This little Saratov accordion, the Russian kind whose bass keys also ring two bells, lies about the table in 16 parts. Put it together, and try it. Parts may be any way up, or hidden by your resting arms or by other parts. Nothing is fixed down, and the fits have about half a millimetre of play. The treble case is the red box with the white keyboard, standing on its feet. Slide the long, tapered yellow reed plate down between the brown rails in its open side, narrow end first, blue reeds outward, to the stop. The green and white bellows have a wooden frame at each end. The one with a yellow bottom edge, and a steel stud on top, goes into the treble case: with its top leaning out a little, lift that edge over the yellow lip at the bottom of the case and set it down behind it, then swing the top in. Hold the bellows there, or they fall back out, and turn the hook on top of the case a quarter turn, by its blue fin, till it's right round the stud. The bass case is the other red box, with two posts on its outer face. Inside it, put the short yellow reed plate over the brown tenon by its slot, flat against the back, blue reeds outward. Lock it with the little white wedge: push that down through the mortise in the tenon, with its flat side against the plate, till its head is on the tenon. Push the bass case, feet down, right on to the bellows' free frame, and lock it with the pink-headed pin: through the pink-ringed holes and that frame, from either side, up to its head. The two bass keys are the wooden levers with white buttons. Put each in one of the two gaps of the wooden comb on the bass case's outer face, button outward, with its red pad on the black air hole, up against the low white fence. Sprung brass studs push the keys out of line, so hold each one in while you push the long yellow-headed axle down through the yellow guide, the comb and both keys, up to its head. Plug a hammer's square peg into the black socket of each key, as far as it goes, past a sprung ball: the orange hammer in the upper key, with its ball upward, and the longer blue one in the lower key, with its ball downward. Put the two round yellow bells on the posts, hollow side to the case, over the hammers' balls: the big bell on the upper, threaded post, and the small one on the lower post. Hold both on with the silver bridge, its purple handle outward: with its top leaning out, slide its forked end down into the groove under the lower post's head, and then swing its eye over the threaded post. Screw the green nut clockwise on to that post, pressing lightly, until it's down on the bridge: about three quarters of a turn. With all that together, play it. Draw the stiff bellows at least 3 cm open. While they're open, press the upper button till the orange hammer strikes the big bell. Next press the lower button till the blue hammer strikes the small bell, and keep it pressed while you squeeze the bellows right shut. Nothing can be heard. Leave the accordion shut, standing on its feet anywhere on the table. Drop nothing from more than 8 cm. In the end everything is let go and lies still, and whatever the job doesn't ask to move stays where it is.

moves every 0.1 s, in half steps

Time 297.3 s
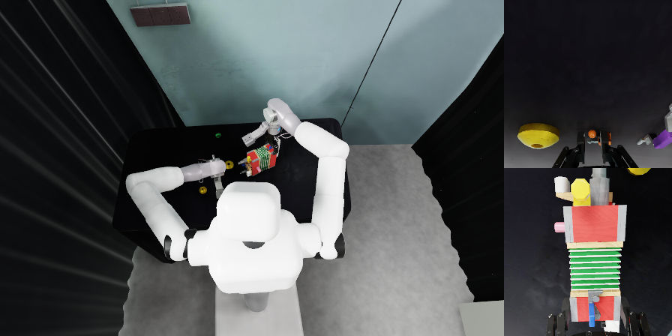C561 R523782432499600500451500587060e564689369 L452817426488586549403500476018e401720352

L502504496498502500491
hold
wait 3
L498504500
L498506500
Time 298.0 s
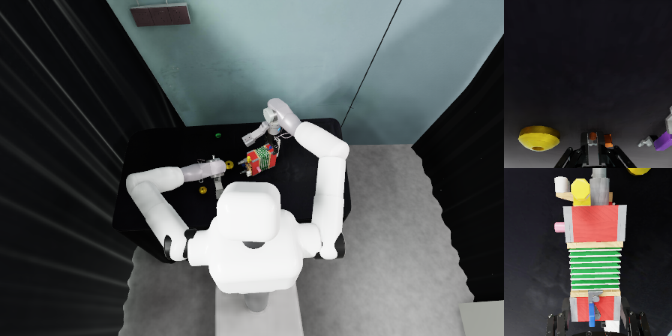C561 R523782432499600500451500587060e564689369 L452817425489587548403500477013e401721352

L500506500500500500488
L500502500500500500488
L502502500500500500492
L502502500500500500492
L502502500500500500492
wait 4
L500482498498496496492
